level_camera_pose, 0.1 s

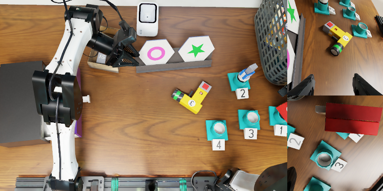R 479 699 210, 21 97 15, 57 0 -82, 97. L -16 712 375, 85 48 -20, -5 -30 -95, 42. Camera 900, 2 94 33, 100 -2 0
R620675302521597515557500418097 L496678344585548480495470405042

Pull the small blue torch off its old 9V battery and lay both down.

R612674305532593518552499415098
